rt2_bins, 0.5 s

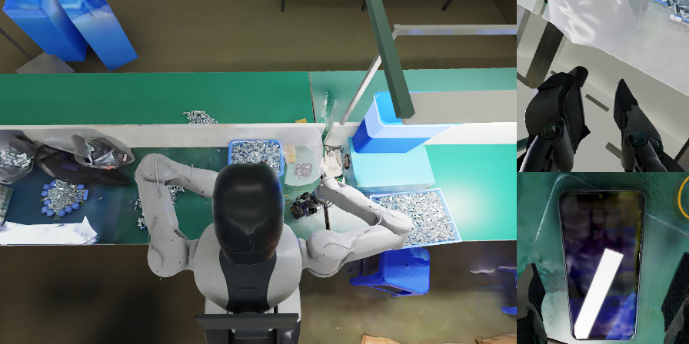R 260 -274 40, -15 38 -91, 93 38 0, 97. L 427 -67 243, 67 -60 -44, 40 79 -46, 19. Camera -45 -31 1319, 37 0 -93, -1 -100 0

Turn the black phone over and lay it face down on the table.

0 128 125 114 122 126 128 53 128 128 128 128 128 128 214
